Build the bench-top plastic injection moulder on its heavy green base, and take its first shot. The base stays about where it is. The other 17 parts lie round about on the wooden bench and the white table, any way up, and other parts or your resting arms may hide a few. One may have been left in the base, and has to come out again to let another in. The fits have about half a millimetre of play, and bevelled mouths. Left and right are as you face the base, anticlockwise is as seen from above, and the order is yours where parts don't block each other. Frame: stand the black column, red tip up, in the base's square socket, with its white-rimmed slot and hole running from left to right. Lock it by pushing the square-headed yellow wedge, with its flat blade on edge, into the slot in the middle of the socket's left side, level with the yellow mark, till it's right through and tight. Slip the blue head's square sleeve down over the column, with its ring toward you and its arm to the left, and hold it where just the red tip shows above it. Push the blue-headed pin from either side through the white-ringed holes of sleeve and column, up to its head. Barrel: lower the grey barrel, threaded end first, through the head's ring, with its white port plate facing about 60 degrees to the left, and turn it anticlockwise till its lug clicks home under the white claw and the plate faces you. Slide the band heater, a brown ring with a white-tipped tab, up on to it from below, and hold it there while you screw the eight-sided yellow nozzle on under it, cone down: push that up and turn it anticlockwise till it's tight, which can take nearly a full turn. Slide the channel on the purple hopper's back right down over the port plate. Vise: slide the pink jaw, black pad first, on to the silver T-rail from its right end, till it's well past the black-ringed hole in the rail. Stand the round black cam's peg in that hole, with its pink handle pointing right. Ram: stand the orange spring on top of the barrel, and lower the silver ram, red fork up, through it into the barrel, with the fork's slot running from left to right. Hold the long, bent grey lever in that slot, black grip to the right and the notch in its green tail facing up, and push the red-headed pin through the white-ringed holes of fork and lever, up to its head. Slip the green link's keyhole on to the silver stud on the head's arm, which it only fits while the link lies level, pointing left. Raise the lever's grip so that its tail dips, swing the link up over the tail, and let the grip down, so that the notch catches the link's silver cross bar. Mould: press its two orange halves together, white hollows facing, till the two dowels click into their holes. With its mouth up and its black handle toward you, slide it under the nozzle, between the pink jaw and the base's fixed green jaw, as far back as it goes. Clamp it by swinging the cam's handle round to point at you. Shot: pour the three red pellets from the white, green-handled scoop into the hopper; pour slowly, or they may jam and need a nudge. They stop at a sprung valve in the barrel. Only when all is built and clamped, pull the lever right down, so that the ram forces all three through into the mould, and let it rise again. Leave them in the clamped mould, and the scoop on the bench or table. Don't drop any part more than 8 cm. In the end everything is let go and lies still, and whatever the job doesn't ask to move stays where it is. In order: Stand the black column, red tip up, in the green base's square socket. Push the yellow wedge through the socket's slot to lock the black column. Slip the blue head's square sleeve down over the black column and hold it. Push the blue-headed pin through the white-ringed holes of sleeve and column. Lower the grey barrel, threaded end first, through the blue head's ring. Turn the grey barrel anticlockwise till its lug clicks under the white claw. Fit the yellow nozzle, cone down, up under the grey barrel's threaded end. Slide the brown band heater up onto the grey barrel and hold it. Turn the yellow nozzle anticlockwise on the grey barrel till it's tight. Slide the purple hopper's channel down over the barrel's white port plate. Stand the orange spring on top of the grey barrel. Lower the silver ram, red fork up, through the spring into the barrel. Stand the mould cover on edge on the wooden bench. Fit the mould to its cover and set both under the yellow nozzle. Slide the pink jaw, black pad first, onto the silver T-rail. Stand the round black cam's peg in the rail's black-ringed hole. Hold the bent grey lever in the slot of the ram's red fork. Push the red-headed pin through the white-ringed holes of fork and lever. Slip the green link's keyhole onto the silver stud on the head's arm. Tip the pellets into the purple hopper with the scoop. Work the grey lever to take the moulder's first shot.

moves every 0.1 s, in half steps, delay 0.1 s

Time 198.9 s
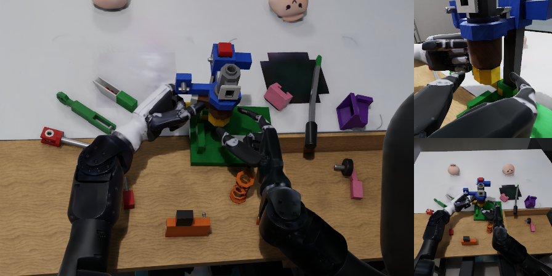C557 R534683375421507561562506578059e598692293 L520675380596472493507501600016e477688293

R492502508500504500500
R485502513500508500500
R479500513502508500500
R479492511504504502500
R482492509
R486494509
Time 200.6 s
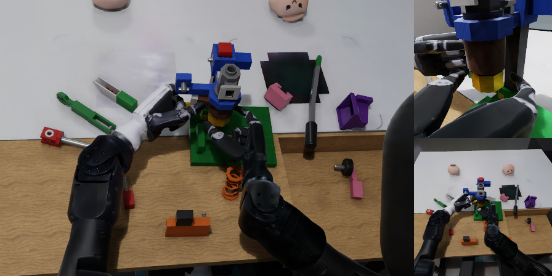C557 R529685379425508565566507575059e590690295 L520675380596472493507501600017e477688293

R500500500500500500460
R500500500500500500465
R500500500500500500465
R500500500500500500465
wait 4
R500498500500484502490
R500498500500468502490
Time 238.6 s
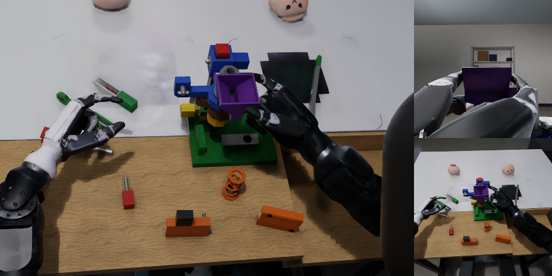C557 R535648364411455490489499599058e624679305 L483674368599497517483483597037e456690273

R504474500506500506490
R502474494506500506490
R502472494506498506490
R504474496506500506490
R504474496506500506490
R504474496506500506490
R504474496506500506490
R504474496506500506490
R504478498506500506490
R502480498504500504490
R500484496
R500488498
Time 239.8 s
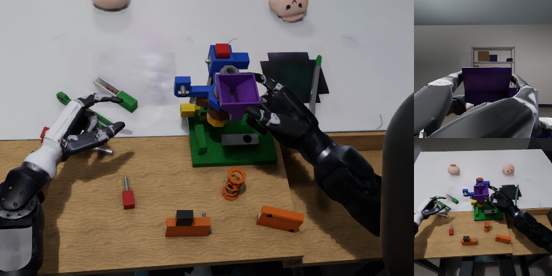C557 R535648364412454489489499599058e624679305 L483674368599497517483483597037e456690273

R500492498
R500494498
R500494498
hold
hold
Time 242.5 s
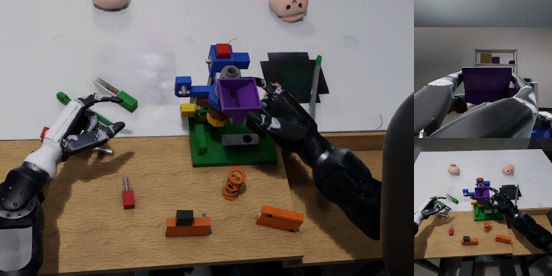C557 R536651364413453487487497599058e623681303 L483674368599497517483483597037e456690273

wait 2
R500500500500500500516
R500500500500500500516
R500500500500500500513
R500498500500500502505
R502496502
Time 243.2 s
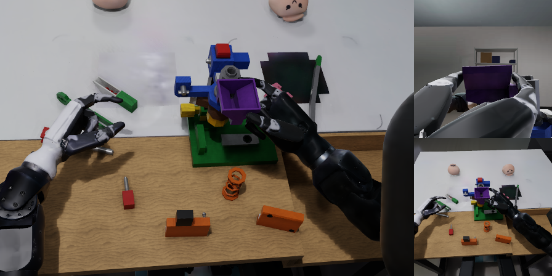C557 R535652364413453487487498599062e623681303 L483674368599497517483483597037e456690273

R502496502
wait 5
R514506503 L528508493498506504518
R528514503 L555518487496514508518
R536518506 L565520483496516510511
R542522508 L567522481496516510500
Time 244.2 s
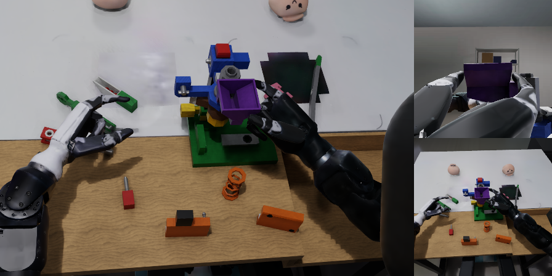C557 R537653364413453486486497599063e624681302 L488676367599501513488483598051e456690273

R544522508498502498500 L573520480496518510500
R542520508 L569520481494518510500
R551514513504508492500e527502479 L569520481496518510500
R561508517509514486500e533498480 L571520482496518510500
R559508513509514484500 L571516482496518510500
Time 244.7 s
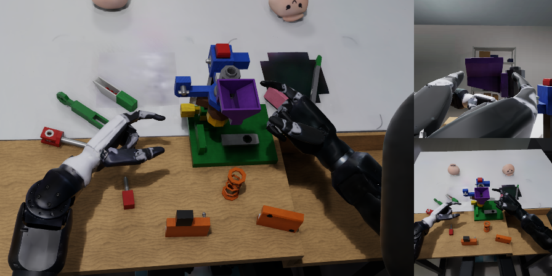C557 R548656367411455489490496599063e629681299 L503682362599510499502488599051e458691273

R557508513509512482500 L571514482495518512500
R561502515511514483500 L573516482495518512500
R561498515511516483500 L569514483496516510500
R559500515509516482500 L571514484495516512500e505492524
R555498513509514482500 L567514483495516512500e501490526
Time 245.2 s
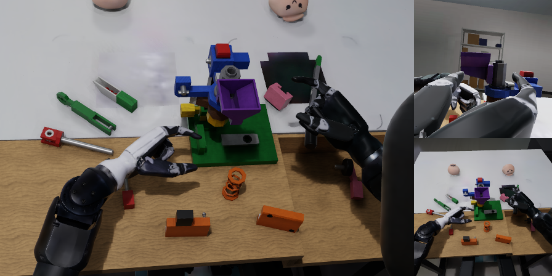C557 R560657370405468496499489599063e638678297 L519688357597520485517494598051e461691276

R551498513509514484500 L555510487495514512500
R540498510507510486500e521492487 L536504496498508508500
R534500508507508488500 L520496501
R530502505504508490500 L510496502
R526502503504506492500 L506498502
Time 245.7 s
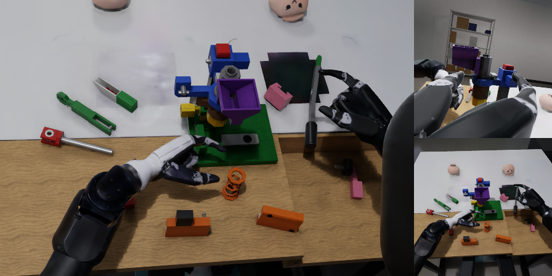C557 R570656374403478504508482598063e644675294 L528690355594526476525499597051e462690280

R522500503504506492500 L504498502e490492505
R520498503504506492500 L504498502e488490507
R518498503504504494500
R518498503504504494500 L496496504
R518500503502504494500 L498498502
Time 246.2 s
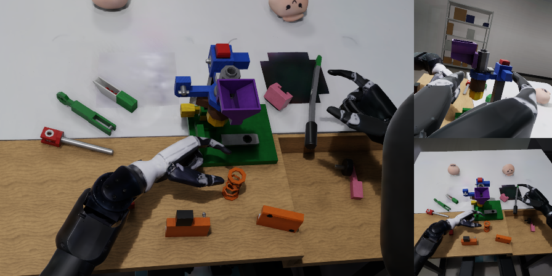C557 R574656374402483507510479597063e646673293 L530691354593526475526500596052e461689281

R516500503502504496500
R510500502
R504500500 Le488492503
Le490492503
hold
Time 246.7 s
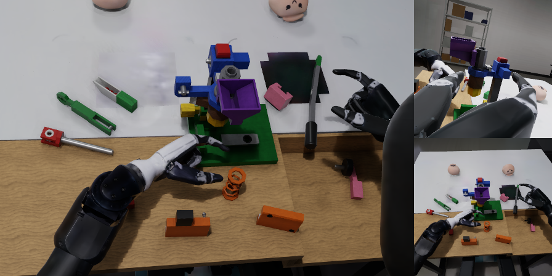C557 R576656375402485508511478597063e648673293 L530690355594526476525500597052e461688281

hold
hold
hold
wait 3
L512508497
L522516495
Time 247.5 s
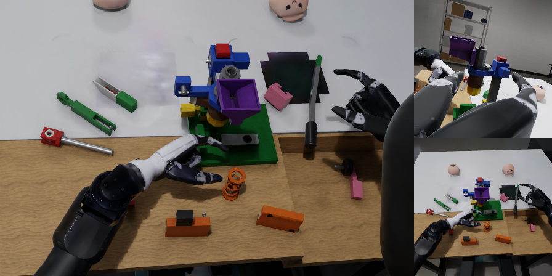C557 R576656375402485509512478597063e648673293 L530690355593526476525499597052e460688281

L526520493
L522516493
L520514493
L516514495
L516514495e500500500
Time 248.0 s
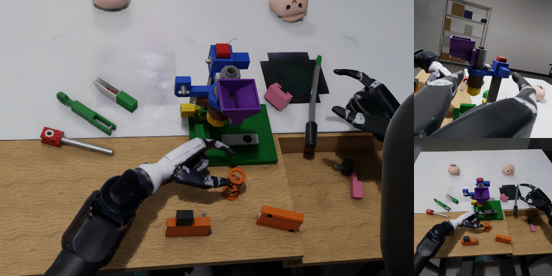C557 R576656375402485509512478597063e648673293 L534692354593526476526498597052e462689281

L516516495e498498500
L514514495
L510508499
L506506500
L502504500
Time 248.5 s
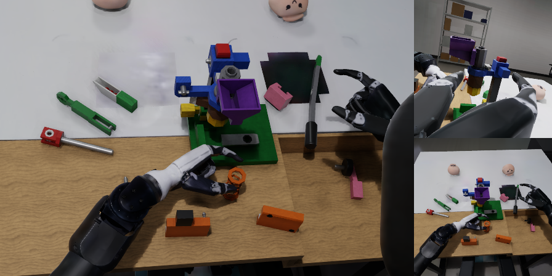C557 R576656375402485509512478597063e648673293 L537695353593526475526499597052e462689281

hold
hold
hold
L502502500500498500460
L502502500500498500460
L502502500500500500466
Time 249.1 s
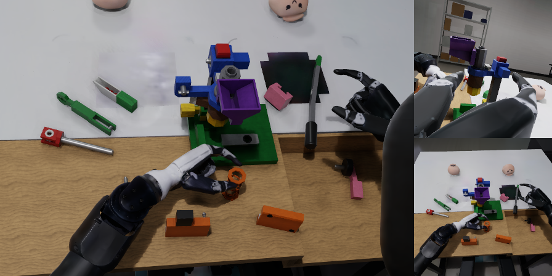C557 R576656375402485509512478597063e648673293 L537695353593526476525499597034e463690281

L500502500500500500476
L500502500500500500476
L500502498500500500476
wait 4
L498476500
L498450498
L481422483502506496490
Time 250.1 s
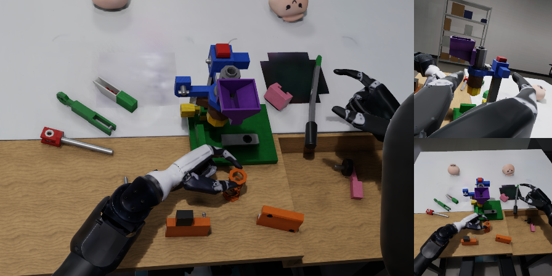C557 R576656375402485509512478597063e648673293 L538694352593526476525499597030e462689281

L461406474506508492490
L446406467506508494490e422454498
L444410461506510494490e412442498
L442404467508510498490
L447400473506510500490
